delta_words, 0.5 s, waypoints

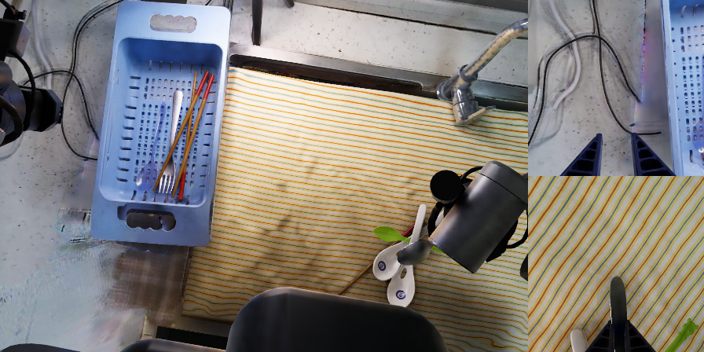R 324 1021 136, 31 94 14, 45 -1 -90, 10. L -321 903 290, 5 93 37, 99 0 -15, 24. Camera 1056, 0 98 20, 100 0 0

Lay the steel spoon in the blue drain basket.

R left 48 up 59 away 21 tipaway 3 ccw 9 tipright 1 close 10 L right 0 open 1
